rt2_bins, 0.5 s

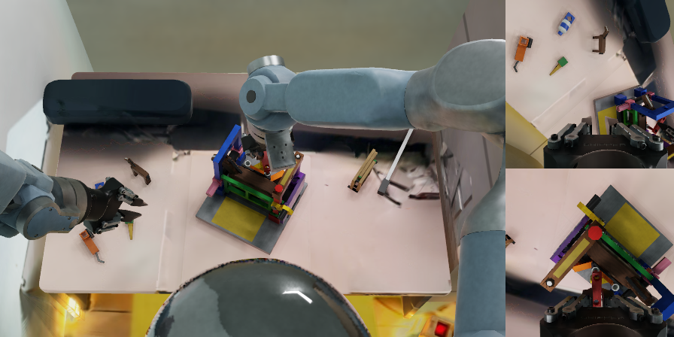R 553 -78 114, 18 1 -98, -10 100 -1, 14. L 447 155 174, 25 -44 -86, 64 -59 48, 21. Camera 5 8 1215, 43 -5 -90, -11 -99 0

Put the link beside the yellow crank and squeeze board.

0 127 128 118 128 128 128 255 128 128 128 128 128 128 201
